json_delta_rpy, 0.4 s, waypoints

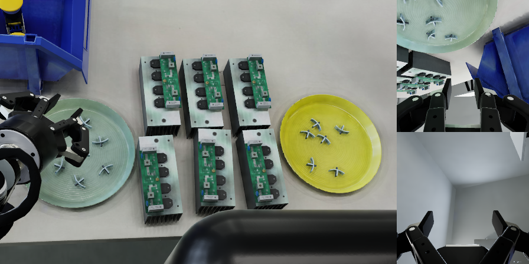R 593 -209 350, 81 54 24, 3 37 -93, 88. L 345 247 126, 70 -32 -64, 53 84 16, 35. Camera -4 201 850, 39 -18 -90, -6 -98 17

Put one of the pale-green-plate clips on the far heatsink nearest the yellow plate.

{"left": {"position": {"x": -45.5, "y": 3.0, "z": -68.9}, "rotation": {"roll": -3.7, "pitch": 11.4, "yaw": 9.4}, "grip": 0.38}}
